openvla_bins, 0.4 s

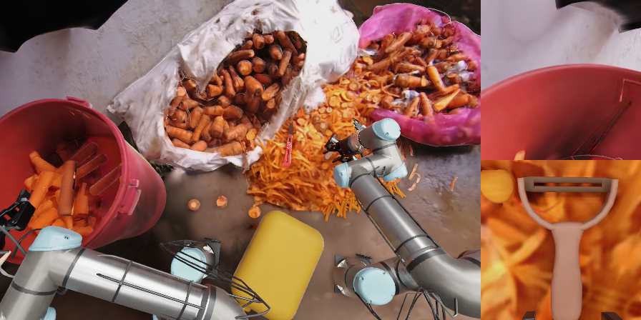R 376 -17 1148, -29 27 92, 74 67 4, 49. L -535 84 629, -21 -66 72, 97 -24 6, 87. Camera 1226, -1 -26 -97

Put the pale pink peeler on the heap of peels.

132 125 117 128 128 128 140 128 126 122 128 128 128 255
